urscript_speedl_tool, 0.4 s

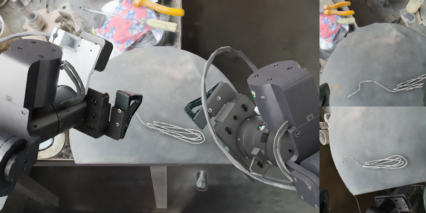R 68 604 206, -50 76 41, 63 64 -43, 97. L -89 593 266, 47 67 57, 86 -21 -46, 98. Camera 897, -2 93 37, 100 2 0

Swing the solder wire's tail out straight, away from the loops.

speedl(in_tool([0.000, 0.000, 0.000, -0.01, 0.01, 0.00]), a=5) # right
rq_move(0) # right
speedl(in_tool([0.000, 0.003, -0.001, -0.04, 0.00, 0.01]), a=5) # left
rq_move(0) # left
